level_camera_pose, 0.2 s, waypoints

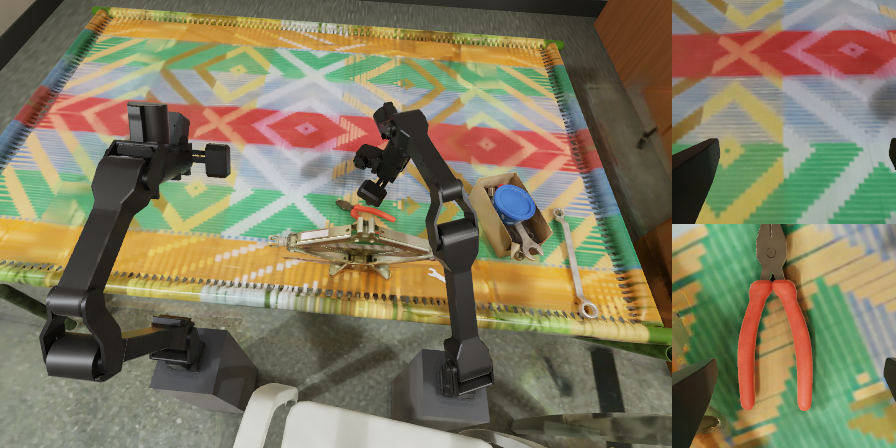R 127 777 587, -18 98 4, 51 6 86, 85. L -278 585 535, 6 62 78, 100 1 -9, 86. Camera 885, 2 85 53, 100 -2 0
R532694397482598504551506586085 L430646384506562578600501491086

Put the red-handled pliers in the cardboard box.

R531697396479598499552512585085
